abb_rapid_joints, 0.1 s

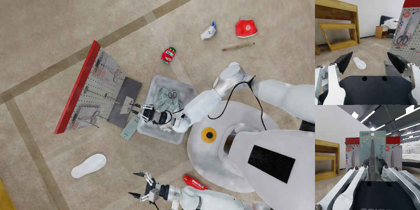R joints -29 73 -43 81 10 25 67, 590 9 468, 91 3 41, 4 -100 0, 18. L joints 91 -83 -46 -120 -14 4 -1, 451 365 394, 98 18 -11, 18 -98 0, 95. Camera 465 -18 1184, 1 -4 -100, -93 -37 0
T_ROB_R: MoveAbsJ [-29.1,73.1,-43.4,80.8,9.8,24.7,67.3], vmax, fine, tool0;
T_ROB_R: g_MoveTo 18.3;
T_ROB_L: MoveAbsJ [90.7,-83.3,-46.3,-119.6,-14.3,4.2,-0.8], vmax, fine, tool0;
T_ROB_L: g_MoveTo 95.4;

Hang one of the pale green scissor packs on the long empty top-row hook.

T_ROB_R: MoveAbsJ [-28.4,73.9,-43.2,79.0,10.4,25.4,66.6], vmax, fine, tool0;
T_ROB_R: g_MoveTo 5.2;
